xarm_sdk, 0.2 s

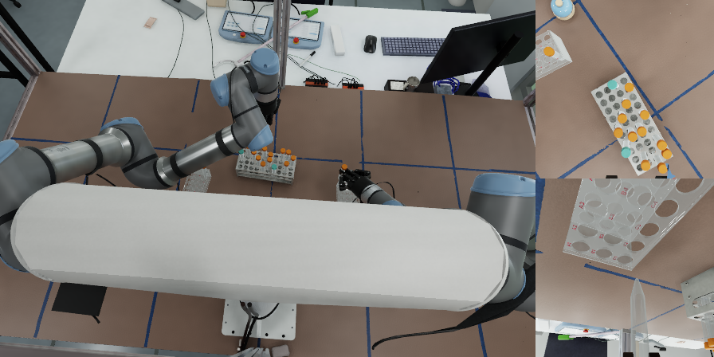R 455 -281 174, 73 39 -56, -48 88 0, 15. L 520 26 362, 0 0 -100, 81 -58 0, 36. Camera -151 -27 1394, 42 3 -91, 7 -100 0
right.set_servo_cartesian([454.9, -280.7, 174.0, -179.8, 56.3, -151.5])
right.set_gripper_position(146)
left.set_servo_cartesian([520.5, 26.3, 361.8, 180.0, -0.1, 54.5])
left.set_gripper_position(348)

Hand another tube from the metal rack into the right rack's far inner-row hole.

right.set_servo_cartesian([449.4, -298.3, 173.2, -180.0, 56.8, -153.1])
right.set_gripper_position(0)
left.set_servo_cartesian([520.4, 26.1, 362.0, 179.9, -0.1, 54.5])
left.set_gripper_position(349)
